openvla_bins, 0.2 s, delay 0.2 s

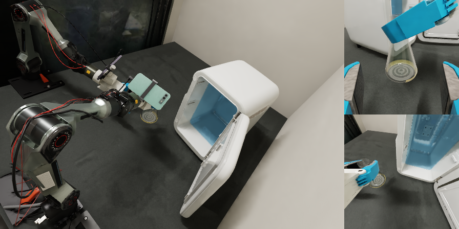R -77 -68 908, 29 -8 95, 82 53 -21, 39. L -168 -62 934, 83 54 14, -29 64 -71, 118. Camera 786, 27 -67 -69

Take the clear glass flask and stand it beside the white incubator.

128 128 128 128 128 128 0 147 139 130 129 128 128 166
